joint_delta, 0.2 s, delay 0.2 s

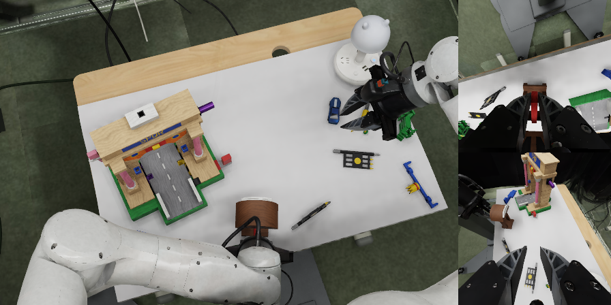R joints -44 -16 33 -71 29 -5 75, 401 -372 272, 10 59 -80, 98 -17 0, 23. L joints 30 -95 33 -92 54 15 -68, 236 -139 101, 37 -12 -92, 30 95 -1, 10. Camera 83 -37 1230, 31 -8 -95, -26 -96 0

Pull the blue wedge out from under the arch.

R500500500500500500500501 L506500506510504498510513
